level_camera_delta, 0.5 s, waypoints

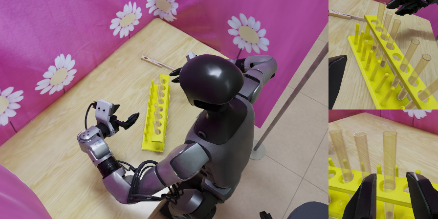R 48 893 676, -96 16 -24, -22 9 97, 25. L -109 833 492, 59 26 76, 80 -28 -53, 81. Camera 1027, 1 86 51, 100 -2 0

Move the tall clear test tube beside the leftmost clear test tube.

R450513487501500498502 L500500500500500500501
